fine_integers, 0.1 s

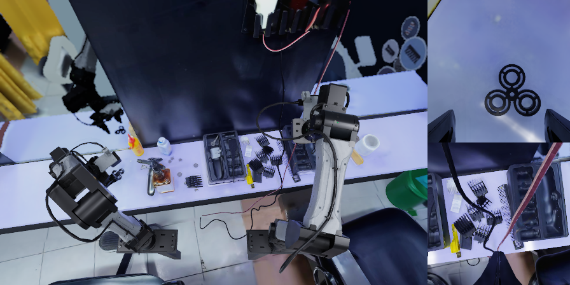R 277 -273 298, 45 1 -89, 2 -100 0, 0. L 247 398 34, 35 -25 -90, -71 -70 -8, 69. Camera -110 -19 984, 46 1 -89, 0 -100 -1
27732,-27265,29801,-30496,-266,-7253,0,24749,39777,3366,27385,-11780,6531,6941

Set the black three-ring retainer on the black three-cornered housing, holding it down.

27735,-27261,29813,-30492,-263,-7261,0,25079,39409,3859,27387,-11656,6669,6968
